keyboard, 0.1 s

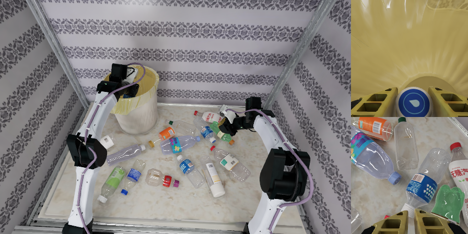R 224 684 525, -60 70 39, 52 -2 85, 4. L -218 600 711, 9 61 78, 95 19 -26, 29. Camera 848, 1 76 65, 100 -1 0

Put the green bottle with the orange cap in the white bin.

R> x1 L> x25
